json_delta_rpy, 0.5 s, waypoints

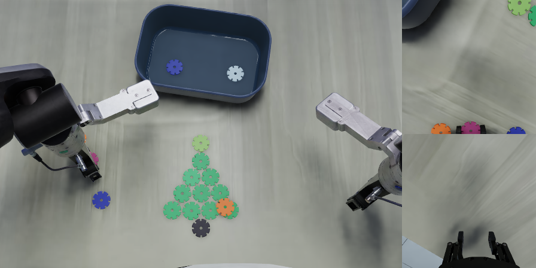R 274 -268 78, 0 0 -100, 64 -77 0, 42. L 348 214 12, 0 0 -100, -87 -49 0, 31. Camera 149 2 858, 28 0 -96, -1 -100 -1

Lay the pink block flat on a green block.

{"right": {"position": {"x": -0.1, "y": -0.1, "z": -0.1}}, "left": {"position": {"x": -5.8, "y": -8.1, "z": 18.5}, "rotation": {"roll": 0.1, "pitch": 0.1, "yaw": 0.1}, "grip": 0.35}}
